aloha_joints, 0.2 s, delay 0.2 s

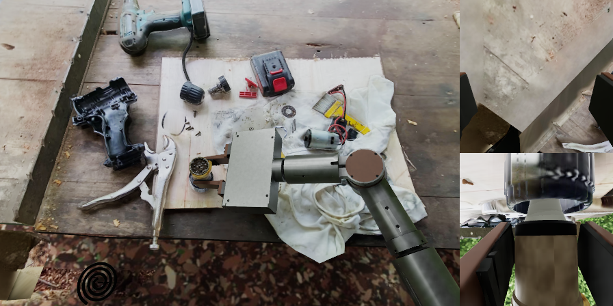R joints -84 96 89 -78 60 65 95, 424 13 58, 16 88 -44, -98 18 0, 38. L joints -115 -108 74 -120 24 121 -26, 459 443 165, 28 0 -96, 62 -77 18, 72. Camera 226 -21 599, 40 -3 -91, -4 -100 2
[-1.999, -1.878, 1.300, -2.090, 0.423, 2.107, -0.448, 1.00, -1.472, 1.673, 1.555, -1.362, 1.044, 1.141, 1.659, 0.53]

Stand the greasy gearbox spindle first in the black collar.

[-1.999, -1.878, 1.300, -2.090, 0.423, 2.107, -0.448, 1.00, -1.472, 1.673, 1.551, -1.355, 1.040, 1.132, 1.656, 0.37]
